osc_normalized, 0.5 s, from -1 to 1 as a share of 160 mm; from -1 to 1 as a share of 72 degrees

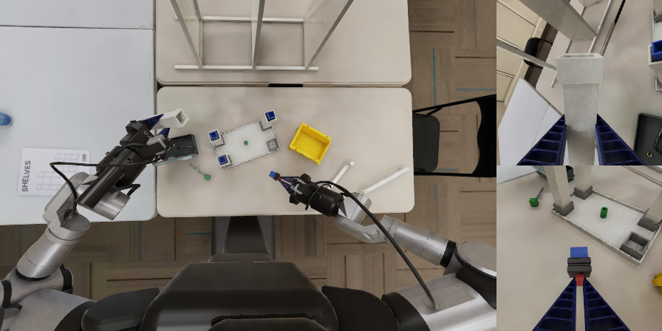R 259 -165 88, 37 70 -61, 87 -49 -4, 11. L 455 240 254, 77 -39 -50, -64 -39 -66, 34. Camera 299 0 849, 2 -4 -100, 0 -100 4

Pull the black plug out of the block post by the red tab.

[-0.078, -0.139, -0.327, -0.019, -0.025, -0.002, 1.00, 0.000, 0.000, 0.000, 0.000, 0.000, 0.000, 1.00]
